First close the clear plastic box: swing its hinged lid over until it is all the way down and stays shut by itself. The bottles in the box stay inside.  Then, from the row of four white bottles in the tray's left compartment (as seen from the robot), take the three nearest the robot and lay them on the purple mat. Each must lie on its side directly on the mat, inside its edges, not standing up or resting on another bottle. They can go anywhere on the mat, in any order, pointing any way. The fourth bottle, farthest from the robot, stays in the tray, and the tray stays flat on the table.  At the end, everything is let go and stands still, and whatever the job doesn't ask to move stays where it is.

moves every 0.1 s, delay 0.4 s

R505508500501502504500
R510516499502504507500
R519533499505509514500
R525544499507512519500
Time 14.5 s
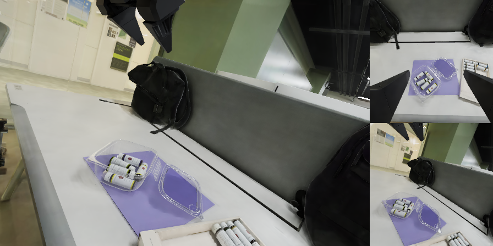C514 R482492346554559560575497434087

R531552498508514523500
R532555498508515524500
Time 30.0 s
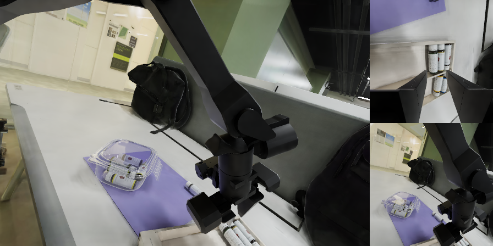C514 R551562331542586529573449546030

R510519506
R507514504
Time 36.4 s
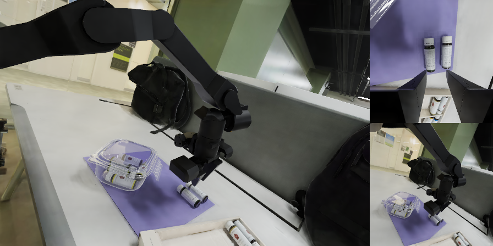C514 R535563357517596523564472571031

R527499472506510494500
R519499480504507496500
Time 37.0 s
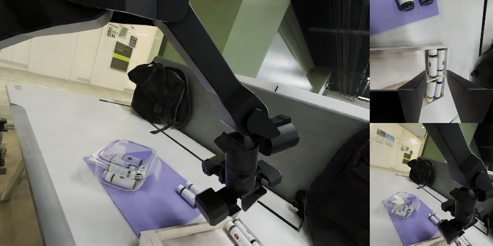C514 R555561335541587528573451548031

hold
hold
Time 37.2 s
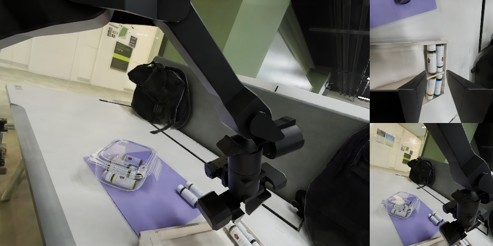C514 R557561334542586528573449546031

R503509501
R506516503
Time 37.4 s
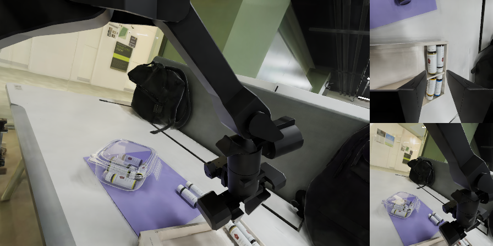C514 R556561334542586529573449546031

R509525505500499500500
R511529507
R510525507
R509519506
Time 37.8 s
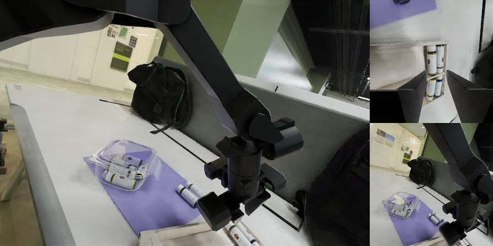C514 R557563334542586529573449546031

R508513504
R506511503
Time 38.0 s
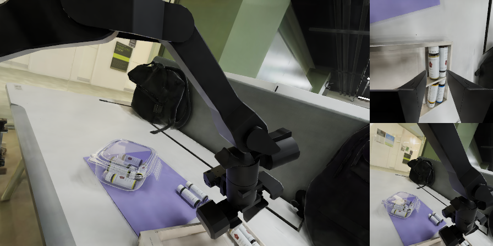C514 R559568335542586529573449546031

R502507502
R501503500
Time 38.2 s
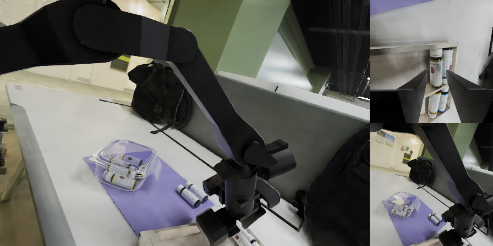C514 R561573336542586529573449546031

hold
hold
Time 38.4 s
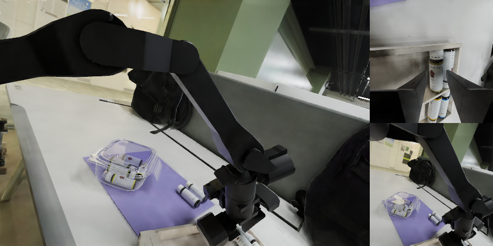C514 R562576337542586529573449546031

hold
hold
